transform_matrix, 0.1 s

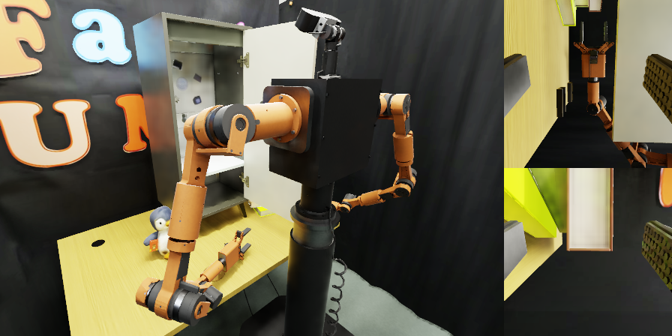R 449 -394 96, 98 21 -1, 1 0 100, 73. L 284 59 83, 32 -95 -1, 0 -1 100, 72. Camera -426 632 739, 72 -60 -34, -64 -77 0
right matrix: -0.213 0.011 0.977 0.449 0.977 -0.001 0.213 -0.394 0.003 1.000 -0.011 0.096; gripper: 0.073
left matrix: 0.947 0.005 0.321 0.284 0.321 -0.007 -0.947 0.059 -0.002 1.000 -0.008 0.083; gripper: 0.072

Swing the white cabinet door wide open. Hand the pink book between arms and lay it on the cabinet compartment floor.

right matrix: -0.215 0.004 0.977 0.451 0.977 0.001 0.215 -0.395 0.000 1.000 -0.004 0.100
left matrix: 0.949 -0.003 0.316 0.281 0.316 -0.010 -0.949 0.056 0.006 1.000 -0.008 0.086
